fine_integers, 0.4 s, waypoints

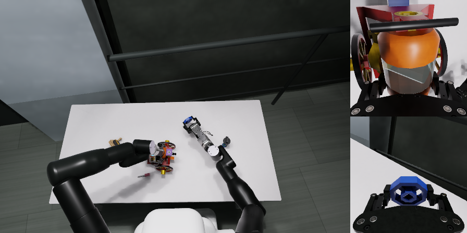R 629 -115 83, 87 44 -21, 48 -84 24, 54. L 431 43 127, 20 -27 -94, 96 -15 25, 61. Camera 50 -2 1277, 46 -3 -89, -6 -100 0
62906,-11486,8284,-21988,-8175,-18766,5373,43115,4293,12706,21590,17848,-270,6094

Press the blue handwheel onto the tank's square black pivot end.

56447,-10442,9176,-19046,-14020,-20043,3846,43024,4392,12509,21624,17901,-274,4437
